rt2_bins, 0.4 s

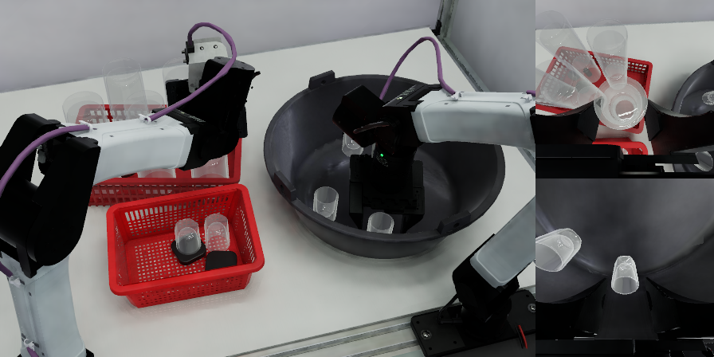R 184 -214 55, 21 -9 -97, -34 -94 1, 63. L 386 29 165, 92 -3 -39, -4 -100 -2, 65. Camera -434 140 885, 67 -18 -72, -26 -97 0

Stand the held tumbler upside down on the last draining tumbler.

0 128 128 128 128 128 128 79 128 128 128 127 127 129 30
